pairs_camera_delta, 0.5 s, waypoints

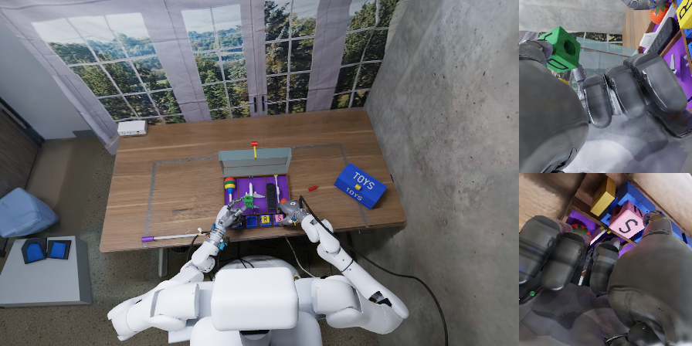R 98 209 1379, -21 53 83, 6 85 -52, 43, tips -48 -141 243, -45 -193 243, -15 -141 140, 8 -146 132, 23 -149 128. L -61 136 1260, 92 -36 -15, -3 -44 90, 33, tips -63 140 232, -63 182 232, -27 144 136, -6 144 133, 13 147 129. Camera 1353, 0 -51 -86

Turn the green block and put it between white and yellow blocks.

R: position x=-28 y=-38 z=-55 rotation rx=-10.6 ry=-20.2 rz=+23.1 grip=+3 thumb thumb_x=+0 thumb_y=+0 thumb_z=+0 index index_x=+0 index_y=+0 index_z=+0 | L: position x=+1 y=+2 z=+2 rotation rx=-1.0 ry=-0.3 rz=-0.7 grip=-33 thumb thumb_x=+0 thumb_y=+0 thumb_z=+0 index index_x=+0 index_y=+0 index_z=+0 ring ring_x=+0 ring_y=+0 ring_z=+0 little little_x=+0 little_y=+0 little_z=+0
